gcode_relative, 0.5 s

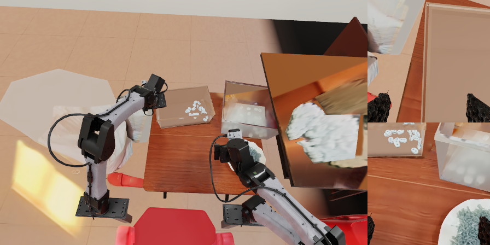R 256 -204 159, 77 13 -62, 17 -99 1, 93. L 477 132 119, 49 0 -87, 22 -97 13, 68. Camera -119 -21 953, 51 1 -86, 5 -100 2

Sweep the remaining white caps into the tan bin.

T1 G91 G1 X0.0 Y0.0 Z0.0 A0.0 B0.0 C0.0 S94.0
T2 G91 G1 X-35.6 Y44.6 Z70.7 A0.0 B0.0 C0.0 S94.0
